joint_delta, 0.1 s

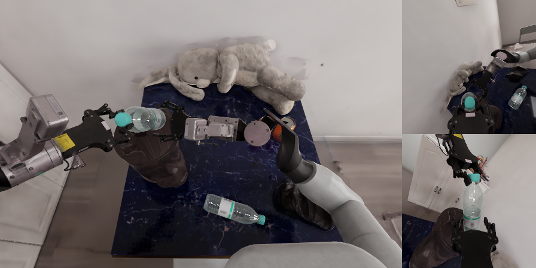R joints 49 18 -46 -102 11 20 34, 450 166 359, 31 94 -12, 78 -18 60, 71. L joints 28 80 -61 -121 -59 37 -47, 395 233 445, 65 -66 -38, -76 -51 -40, 30. Camera 113 86 823, 52 -5 -85, -10 -100 0

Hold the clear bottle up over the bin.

R507487494513495500496500 L500500500500500500500470
